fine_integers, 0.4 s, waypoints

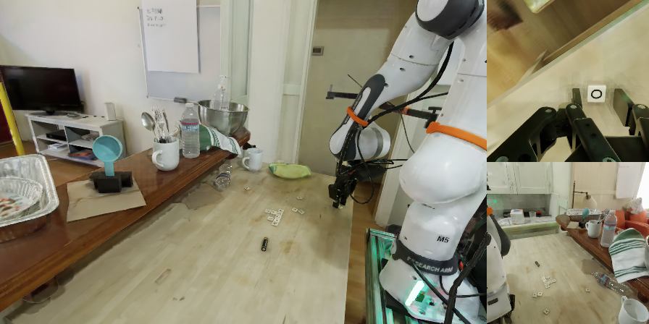R 196 -288 17, 0 0 -100, 57 82 0, 39. Camera 224 637 525, 34 -86 -39, -92 -39 4
19552,-28802,1711,-9462,-29931,-13,3916

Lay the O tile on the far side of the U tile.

19478,-28741,1306,-9385,-29947,3,3846
